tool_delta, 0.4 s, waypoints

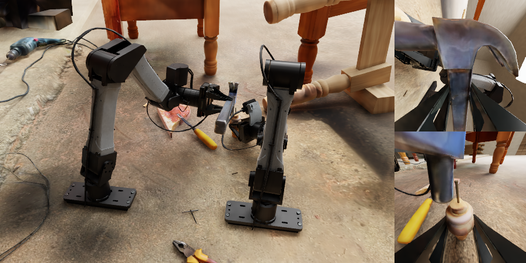R 132 641 976, -61 23 76, 78 2 62, 42. L 90 526 915, 95 6 -29, 11 -98 17, 34. Camera 697, -1 57 82, 100 1 0

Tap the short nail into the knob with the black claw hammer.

R502493501504501499458 L491529500494496519466
